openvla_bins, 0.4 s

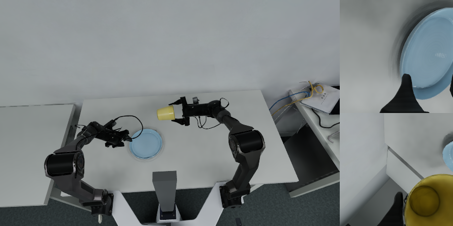R 16 -4 963, -84 6 53, 18 97 17, 73. L -230 151 1001, 48 36 80, 82 -51 -26, 49. Camera 998, -2 -55 -83

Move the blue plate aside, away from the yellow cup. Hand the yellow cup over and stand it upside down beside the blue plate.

123 125 123 122 122 138 164 166 85 110 108 148 49 168
